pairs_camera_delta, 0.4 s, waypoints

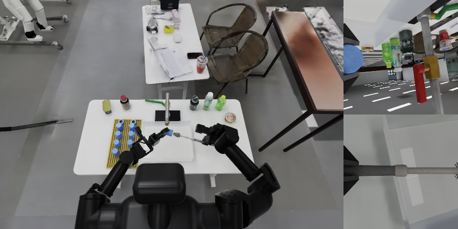R 212 176 1211, -31 42 85, 20 -85 49, 15. L -35 108 1201, 76 -49 42, 18 -46 -87, 39. Camera 1252, 1 -49 -87

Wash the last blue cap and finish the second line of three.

R: position x=+4 y=+1 z=+1 rotation rx=-0.1 ry=+0.2 rz=+0.1 grip=-15 | L: position x=-13 y=+2 z=-4 rotation rx=+0.4 ry=-2.1 rz=+0.8 grip=-17
